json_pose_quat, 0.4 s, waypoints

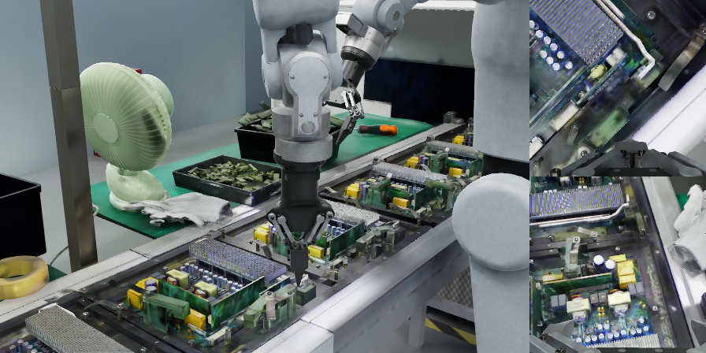R 396 17 158, 10 56 -82, 98 -18 1, 102. L 193 347 54, 1 0 -100, -70 -71 0, 0. Camera -253 948 449, 61 -73 -31, -76 -64 0
{"right": {"position": [0.396, 0.017, 0.158], "rotation": [0.190, -0.731, -0.613, -0.231], "gripper": 0.102}, "left": {"position": [0.193, 0.347, 0.054], "rotation": [0.001, 0.925, -0.381, 0.003], "gripper": 0.000}}

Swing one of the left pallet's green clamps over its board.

{"right": {"rotation": [0.190, -0.730, -0.614, -0.231]}, "left": {"position": [0.200, 0.351, 0.035], "rotation": [0.001, 0.925, -0.380, 0.003]}}
